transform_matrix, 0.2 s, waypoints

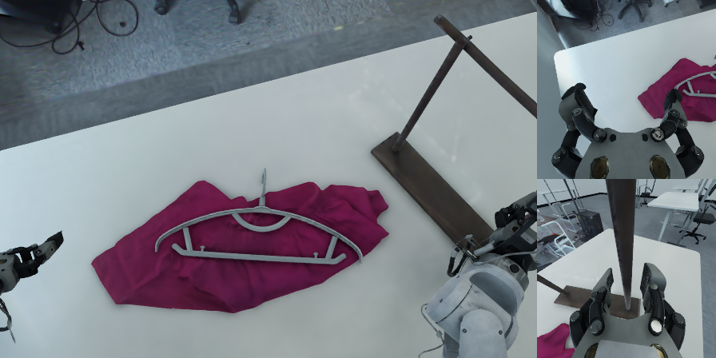R 333 -494 233, 49 -86 -14, -87 -49 0, 48. L 552 334 201, 77 -24 -60, -29 -96 1, 120. Camera 237 5 918, 37 -12 -92, -30 -95 0
right matrix: 0.068 -0.871 0.487 0.333 -0.122 -0.492 -0.862 -0.494 0.990 -0.001 -0.140 0.233; gripper: 0.048
left matrix: 0.574 -0.287 0.767 0.552 -0.160 -0.958 -0.238 0.334 0.803 0.014 -0.596 0.201; gripper: 0.120

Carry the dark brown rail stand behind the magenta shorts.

right matrix: 0.067 -0.871 0.487 0.335 -0.122 -0.492 -0.862 -0.497 0.990 -0.002 -0.139 0.234; gripper: 0.005
